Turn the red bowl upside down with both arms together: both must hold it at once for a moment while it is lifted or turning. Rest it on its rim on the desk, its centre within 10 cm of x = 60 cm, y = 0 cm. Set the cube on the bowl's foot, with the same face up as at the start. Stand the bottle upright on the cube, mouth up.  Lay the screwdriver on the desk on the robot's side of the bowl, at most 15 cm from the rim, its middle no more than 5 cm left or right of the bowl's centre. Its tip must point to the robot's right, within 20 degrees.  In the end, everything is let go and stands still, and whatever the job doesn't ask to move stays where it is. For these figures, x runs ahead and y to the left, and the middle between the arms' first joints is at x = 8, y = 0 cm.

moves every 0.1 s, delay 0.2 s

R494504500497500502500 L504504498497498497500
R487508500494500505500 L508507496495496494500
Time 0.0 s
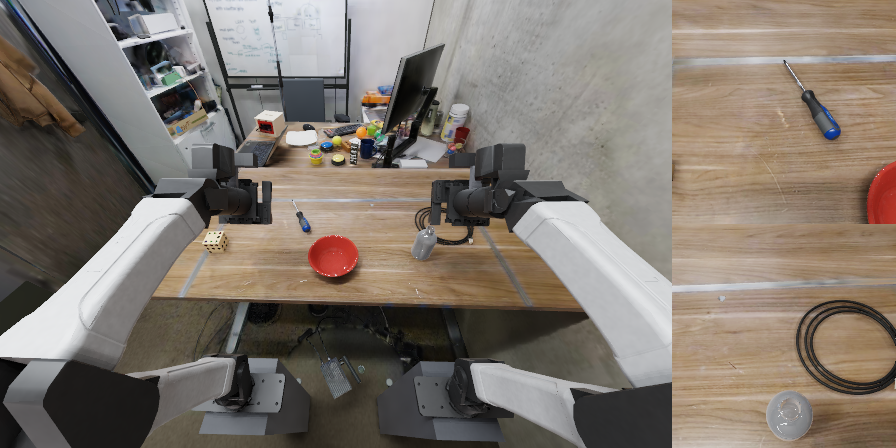C546 R572600352501568573600501497074 L448599355503567574600499497074

R474517499486499510486 L517516490489492488487
R460529499479498514486 L525525487484489482487
R448539500473498519488 L533533485479486477488
R441541499470498522495 L537537484476484473495
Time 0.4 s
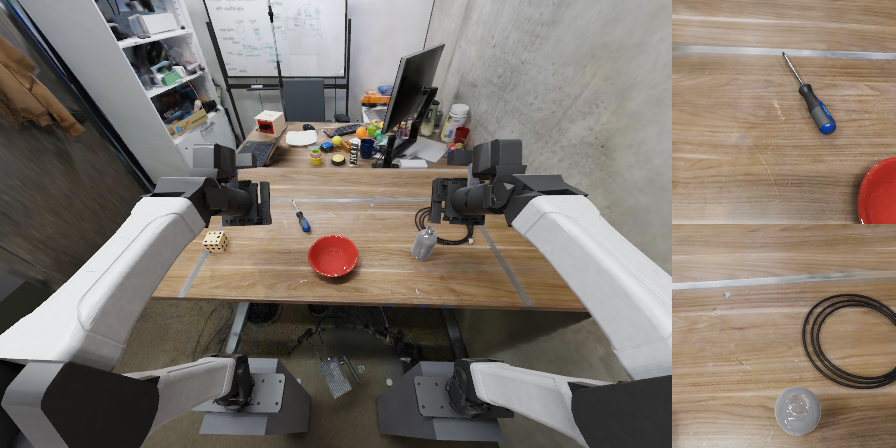C546 R568600351498572569600505497060 L450600353504571571600493502060

R437539498469499523492 L541538482475482471492
R435538497469499524500 L543537481474482470500
R434538496469499525500 L545541477472482470500
R434538495467499525500 L545547473469482469500
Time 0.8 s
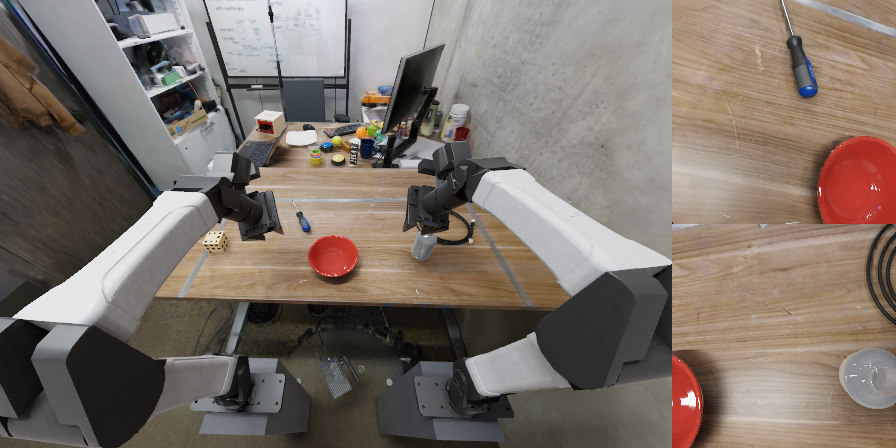C546 R549614352479589541597525495044 L460609348514582555592469523043

R437539494470500522500 L544552474469483472500
R441540494474500520500 L543552478472484474500
R456534494482500514500 L535546486479489482500
R470527497489501508500 L526540489484493489500
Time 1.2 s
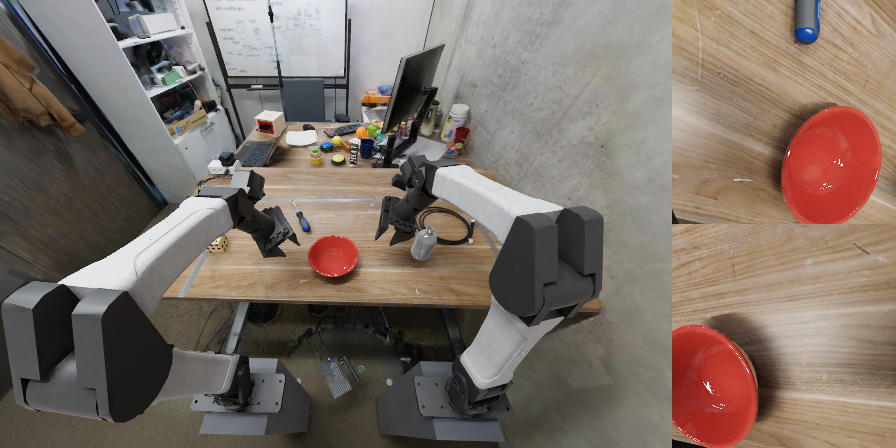C546 R533625351461591517590541487047 L470620344528587541578455544047

R484518496493501504500 L515528491489496494500
R491514493493501502500 L508521489491498497500
R495515491493500501500 L504518488492499498500
R496516491493500500500 L503517489492500499500
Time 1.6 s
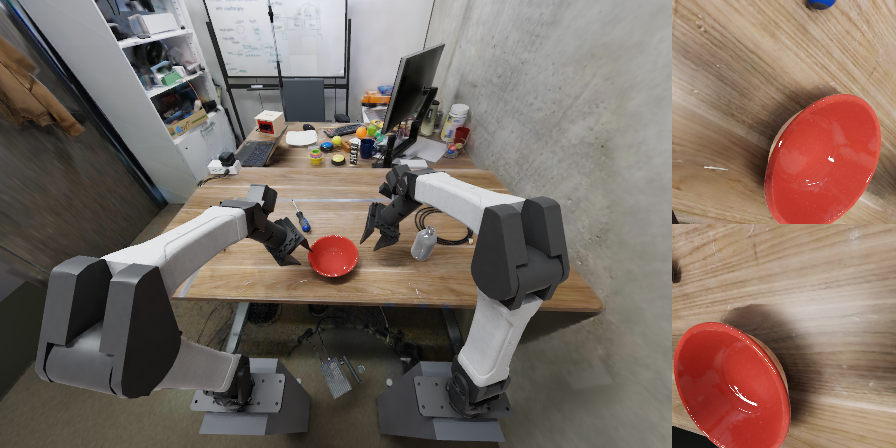C546 R524629352453588512586548484047 L477628343535587535569451553047

R497516492493500500500 L503517489492500499500
R497517491493500499500 L503517489492500499500
R497517491493499499500 L502517489493500499500
R497517491493499499500 L502517489493500500500
R497516492493499499500 L502517489493500500500
R497517491493499499500 L502517489493500500500
R497516492493499499500 L502517489493500500500
R498516492494499499500 L502517489493500500500
R497516492494499499500 L502517489493500500500
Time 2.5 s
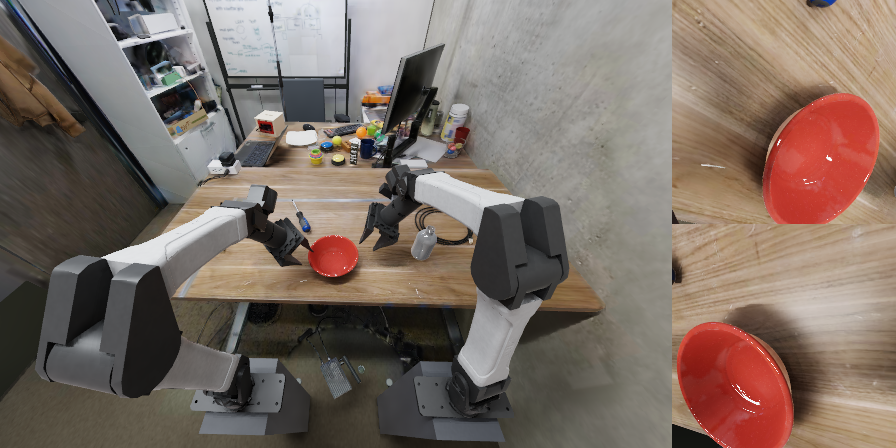C546 R523629352452587511586549483047 L477628343536586535568450554047

R497516491494499499500 L502515490494500500500
R498516491494499499500 L501509494496501500500
R498516492494499499500 L501504497
R498516492494499499500
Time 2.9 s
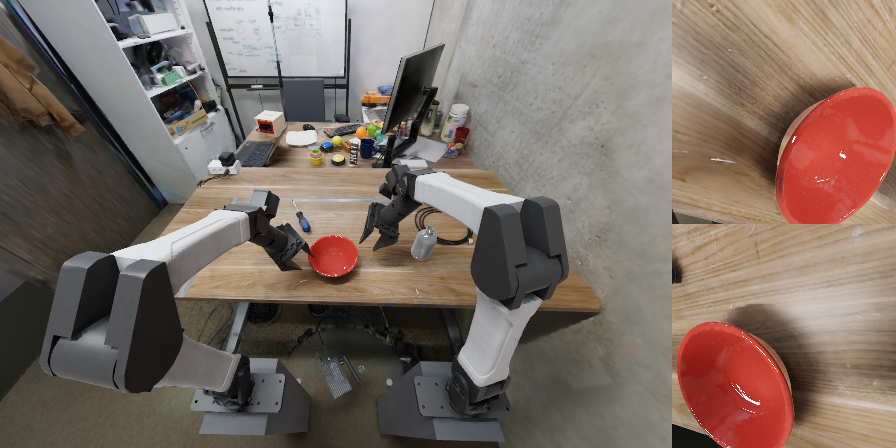C546 R523629352452587511586549483047 L477632341536588530568453557047

R498516492494499499500
R498516492494499499500
R498516492494499499500
R498515492494500500500
R499511492495500500500
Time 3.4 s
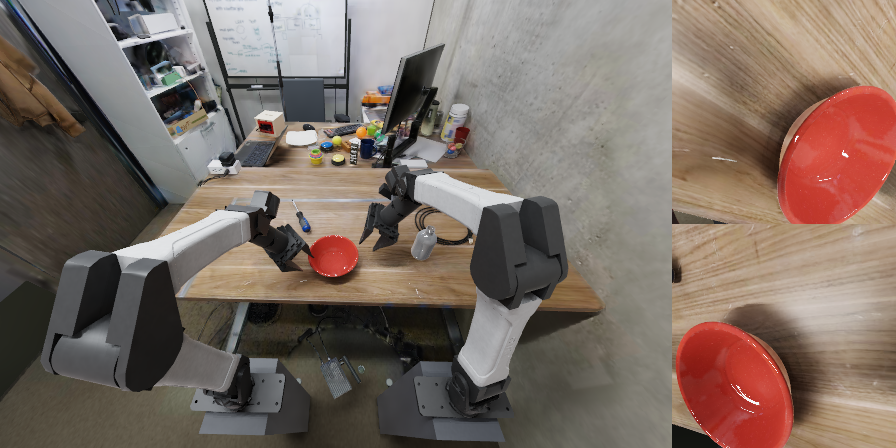C546 R523631352453588510586548483047 L478632341536588530568453557047

R500507494496500500500
R500505496
R500505496
R500504496
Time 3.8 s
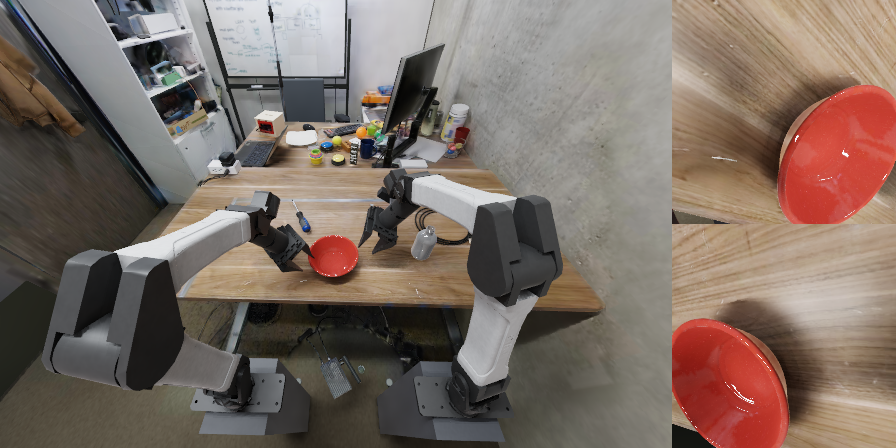C546 R523632351453588508586548482047 L478632341536588530568453557047

R500504496
R500504496
R500504496 L502506502
R500504496 L505512504
R494513496 L508522507
R488522496 L510527508
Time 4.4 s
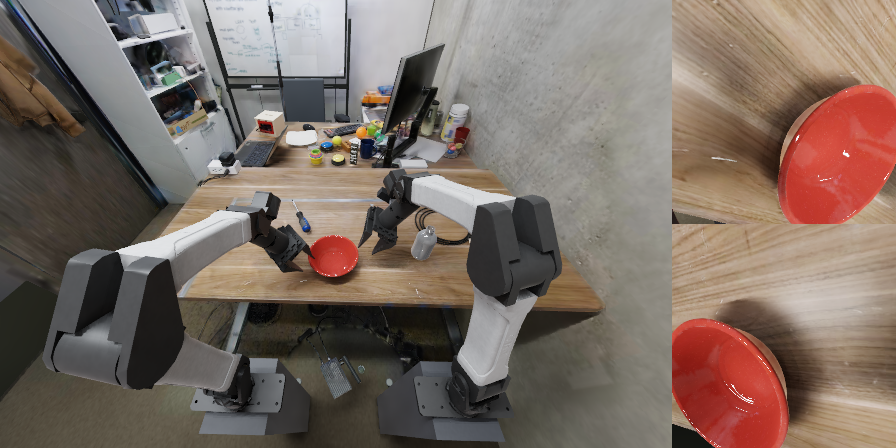C546 R523632351453588508586548482047 L478633341536588530568453557047

R483531497 L509526508
R483534497497501499500 L508523507498497500500
R486531498497502499500 L506519508499496501500
R490527499498502498500 L505516508499496501500
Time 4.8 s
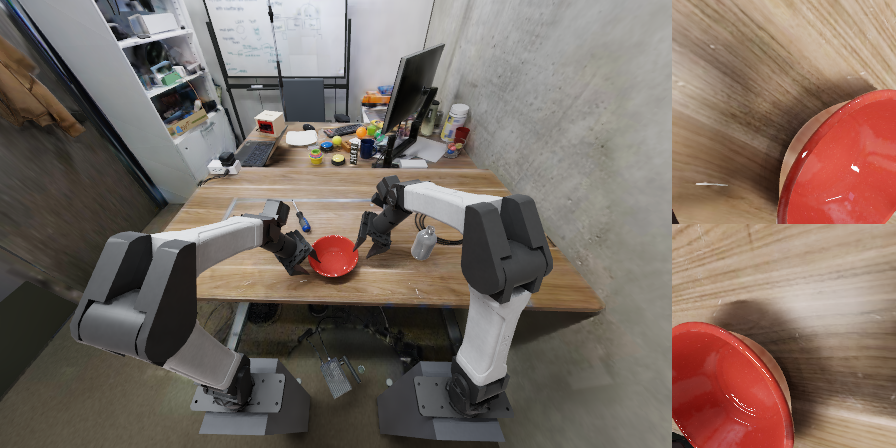C546 R517640351452587507586549484047 L482643343538588529569453554047

R495517500498502498481 L502510506499496501481
R500510500499502498481 L499505505500496501481
R502505500500502498475 L498502504500497501476
R503504501500502498490 L498501504500497501489
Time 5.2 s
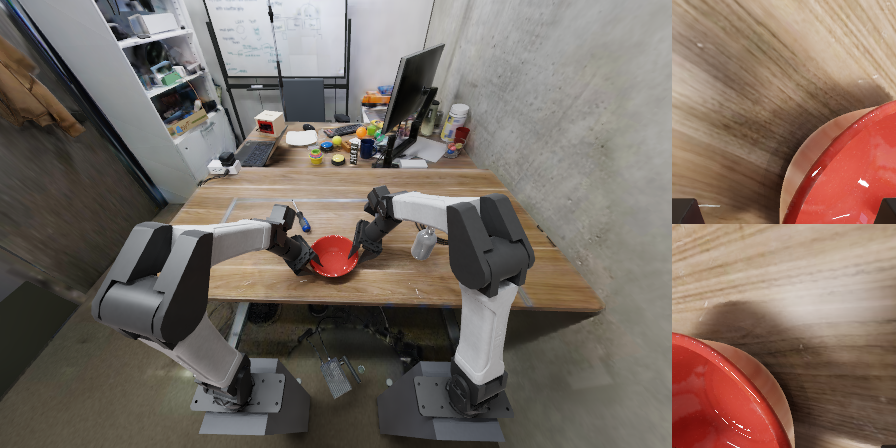C546 R514646351452587505586549482020 L484647344538588528569453556021

R503504500500501498482 L498501504500497501481
R502503500500501499495 L499500504501497501495
R502503500500501499495 L499500504501497501495
R501503500500501499495 L499500504501497501495
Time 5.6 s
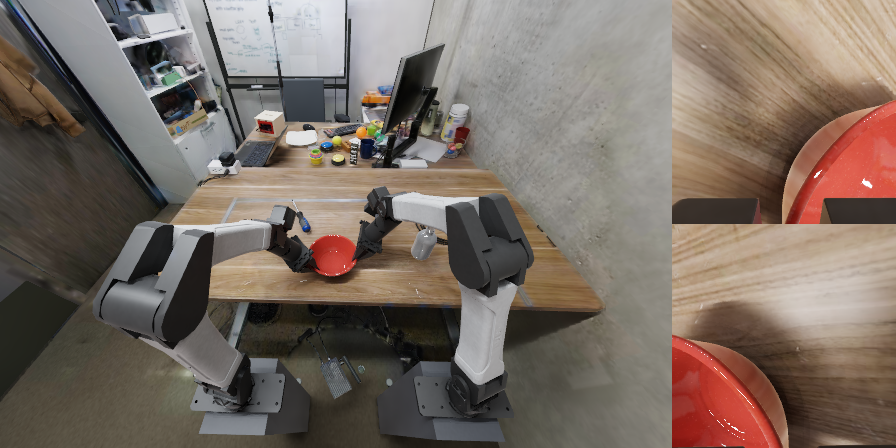C546 R514647351452588506586548482006 L484647344537589528569454556005

R501503500 L499500504
R501503500 L499500504
R502503500 L499500504
R501503499 L499500504
R501503499 L499500504
R501503499 L499500503
R501502499 L499500503
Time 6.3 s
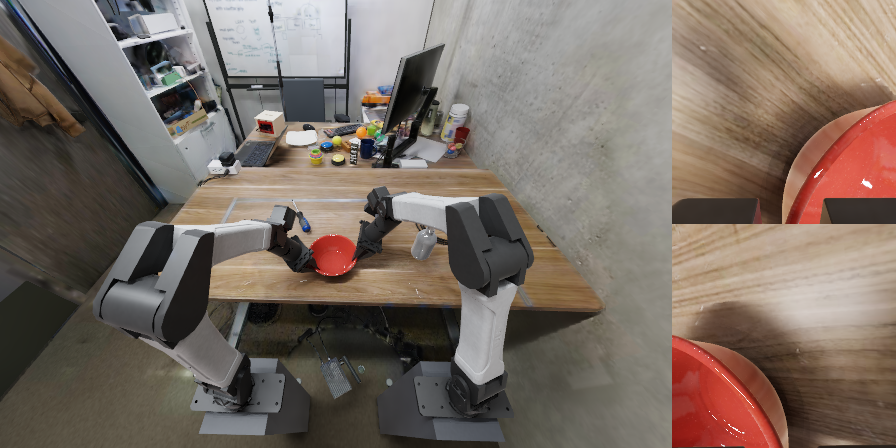C546 R514647351452588507586548482006 L484647345537588529569453556005

R501503498 L499500503
R501502499 L499500503
R501502498 L499500503
R501502498 L499500503
R501502498 L499500503
R501502498 L499499503
R501503498 L500499503
R501502498 L500499503
R501502498 L499499503
R501502498 L499499503
R501492498 L500489503
R501482498 L500479503
R506466509505498494495 L506469512506496495495
R510449523512496490495 L511459523513493489495
R513445538521493486495 L517460535520490483496
R514449544526489485495 L520466535521490480496
R514458538525487483495 L521475528518491478496
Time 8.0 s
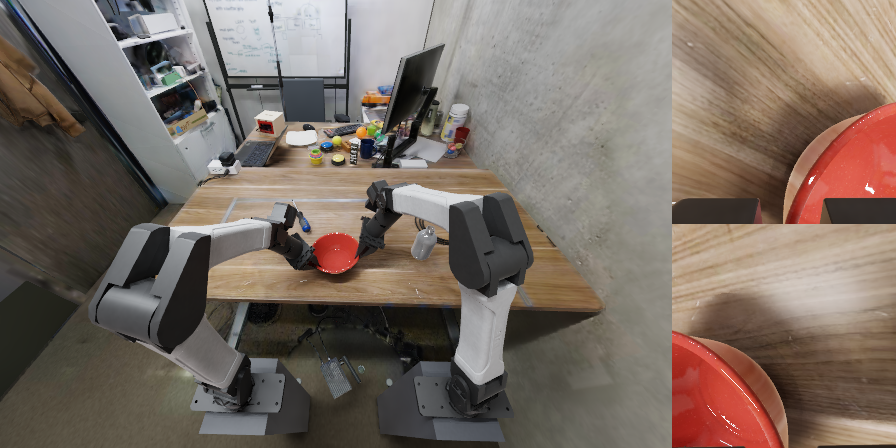C546 R518638355462592509590539483005 L487642350540583539564445553005

R513463533524486481495 L522481523515491478496
R511466531523486480495 L521484522515491478496
R512468530522486479495 L523486523514492478496
R512471528521487478495 L524488523513493478496
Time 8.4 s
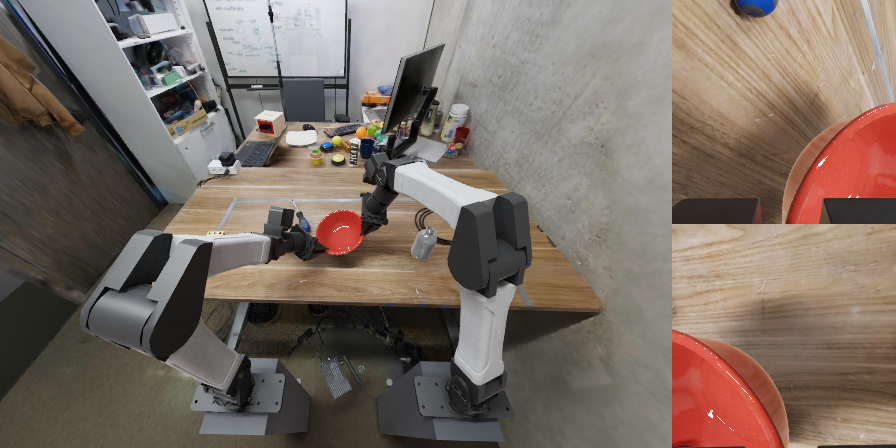C546 R522627367477593529597525500005 L493638361550560563545420541005

R511473526520487478495 L523489522512494478496
R509478521516488481495 L519490518509495482496
R507482518513490484495 L515490515507496485496
R504486513509492489495 L508489509504497490514
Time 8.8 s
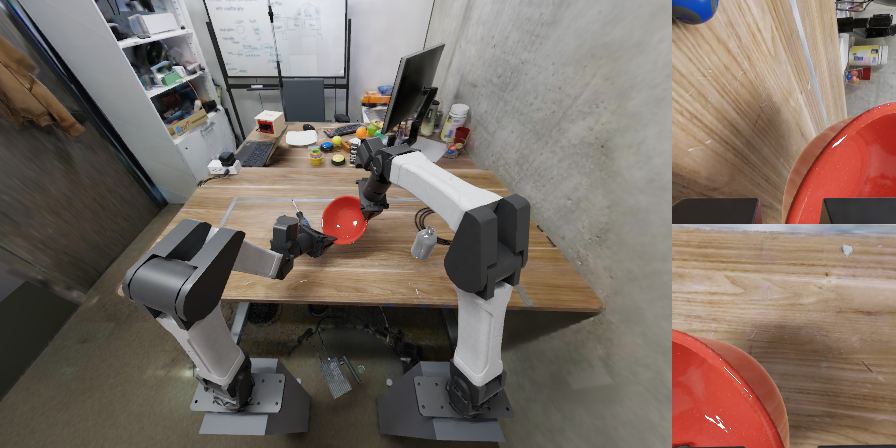C546 R525620373490589544599506511005 L499637368554538575527408528005

R501489509506493493495 L503489505501498493514
R500491507504494496495 L500488503501499496535
R501489507504497498495 L498492501501500498520
R501487509507497495495 L493489494502500499511
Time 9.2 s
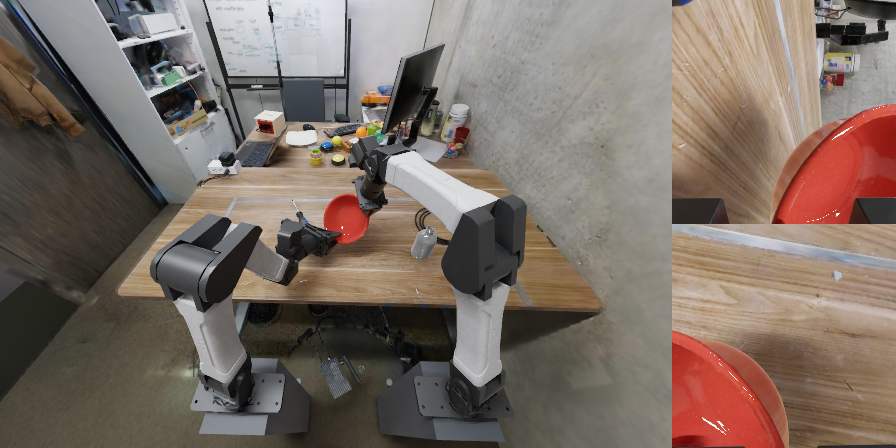C546 R525618376495587549598496518005 L502636370555530578517405525026

R501485512509496492495 L487487486
R500482516515493485495 L472481476502501502500
R501480519519491478495 L461472471504502505500
R504481520522489472495 L442470479506504514534
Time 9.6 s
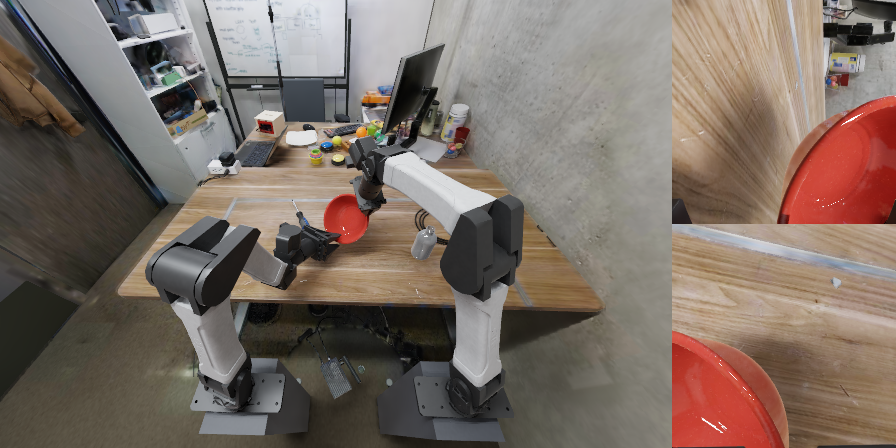C546 R524617378498584553597489521005 L499637364555534577517406529041

R509482516522489466495 L432473486508508523534
R513479515523490464495 L425475491510512530520
R515472515525491463495 L425470495514515533500
R515468513526491462495 L426462501518518535500
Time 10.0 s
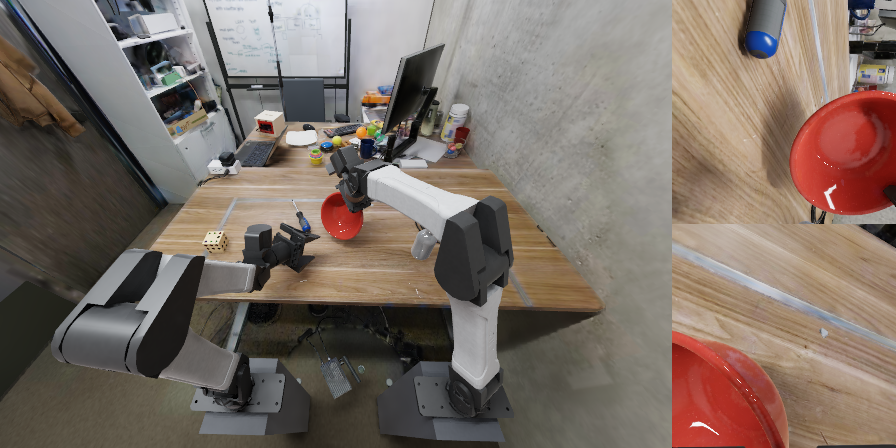C546 R520619384507572569589463528005 L479635357548548574528412539075

R516465510526491461495 L424462502519519537500
R516463507525492460495 L421466502518520538500
R516464505524492459495 L418470501517519540500
R515468505522493458495 L415472502515519541500
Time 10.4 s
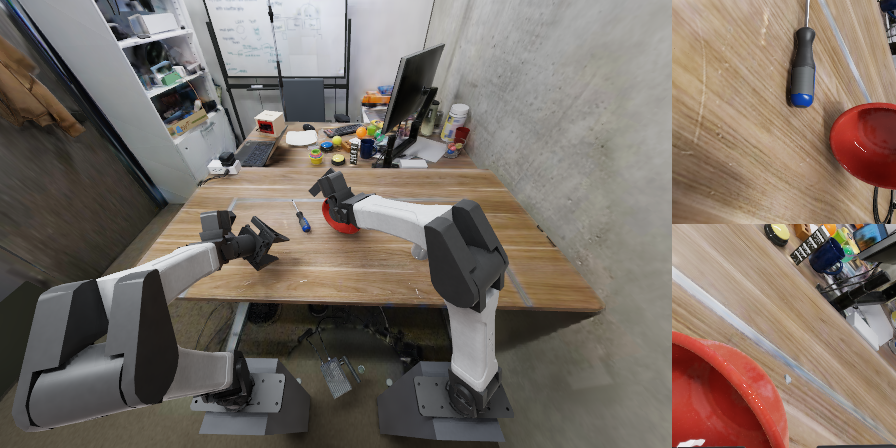C546 R518620391515540590566428521005 L451630353538563568560427534075

R513476505520494456495 L414476501512518541500
R510489506518494455495 L411481500510517541500
R506507507514495453495 L409483499508515542500
R503517507510495455495 L409485500506514542500
